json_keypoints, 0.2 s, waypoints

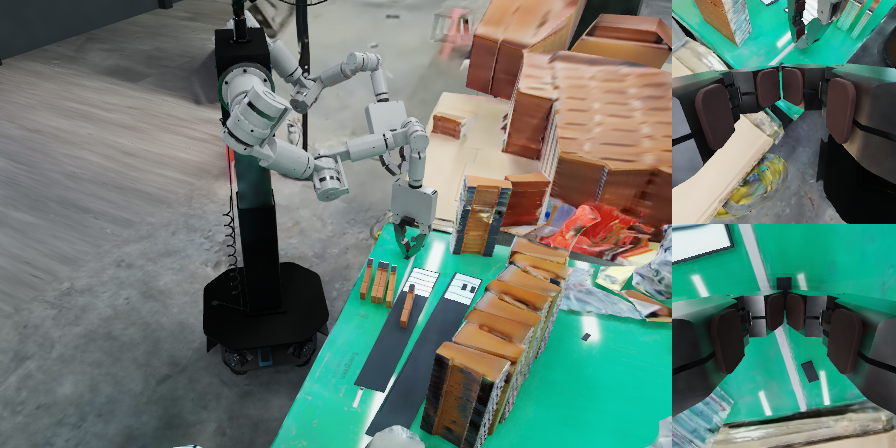R 528 -301 10, 0 0 -100, -69 73 0, 17. L 544 -55 196, 10 -65 -75, -97 -22 7, 13. Base. Camera -31 -1945 1313, 14 81 -56, 98 -17 0
{"right": {"points": [528.5, -300.1, 130.3, 540.7, -314.1, 10.3, 515.2, -287.0, 10.3]}, "left": {"points": [532.5, 23.2, 286.9, 528.4, -58.4, 197.5, 560.2, -51.1, 195.4]}, "base": [0.0, 0.0, 0.000]}

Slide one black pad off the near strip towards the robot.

{"right": {"points": [528.8, -300.0, 128.4, 540.9, -313.8, 8.4, 515.7, -287.1, 8.4]}, "left": {"points": [532.6, 23.2, 286.9, 528.7, -58.3, 197.5, 560.0, -51.1, 195.4]}, "base": [-0.1, 0.1, 0.000]}
